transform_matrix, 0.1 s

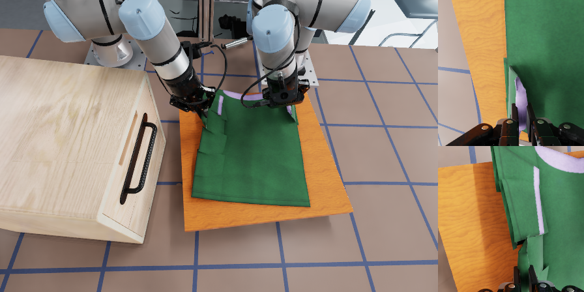R 405 9 177, 3 37 -93, 6 93 37, 12. L 348 273 169, -14 43 -89, -6 -90 -42, 12. Camera 809 14 713, -48 6 -87, 2 100 6
right matrix: -0.998 0.064 0.029 0.405 0.070 0.927 0.370 0.009 -0.003 0.371 -0.929 0.177; gripper: 0.012
left matrix: 0.989 -0.060 -0.137 0.348 0.005 -0.904 0.428 0.273 -0.150 -0.424 -0.893 0.169; gripper: 0.012

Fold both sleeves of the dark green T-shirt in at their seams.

right matrix: -0.998 0.064 0.027 0.405 0.070 0.935 0.348 0.008 -0.003 0.349 -0.937 0.184; gripper: 0.031
left matrix: 0.990 -0.057 -0.130 0.347 0.002 -0.911 0.413 0.269 -0.142 -0.409 -0.901 0.175; gripper: 0.031
